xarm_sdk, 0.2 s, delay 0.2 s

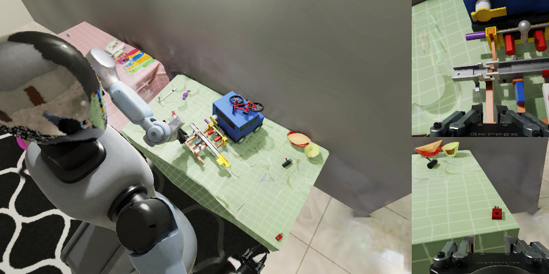R 259 -466 28, 90 -8 -43, -10 -99 -3, 38. L 429 126 94, 58 8 -81, -19 -95 -23, 16. Camera -15 -393 1122, 41 36 -84, 67 -75 0
right.set_servo_cartesian([259.3, -465.6, 27.8, -175.4, -64.2, -9.9])
right.set_gripper_position(316)
left.set_servo_cartesian([429.2, 126.5, 94.0, -164.1, -32.2, -19.8])
left.set_gripper_position(129)

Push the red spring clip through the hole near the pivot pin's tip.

right.set_servo_cartesian([256.6, -478.5, 22.3, -174.2, -64.5, -13.2])
right.set_gripper_position(326)
left.set_servo_cartesian([429.2, 126.1, 94.2, -164.1, -32.2, -19.7])
left.set_gripper_position(118)
